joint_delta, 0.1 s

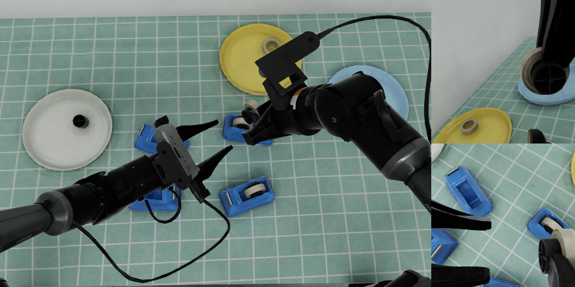R joints 30 80 -66 9 50 -11, 290 -99 225, 40 37 -84, 57 -82 -9, 11. L joints -43 88 -33 20 -44 9, 263 -28 185, 55 -82 -17, -82 -47 -33, 42. Camera -1 0 858, 35 -3 -93, -3 -100 3

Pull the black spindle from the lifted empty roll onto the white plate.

R500500500500500500489 L497487492499471498501
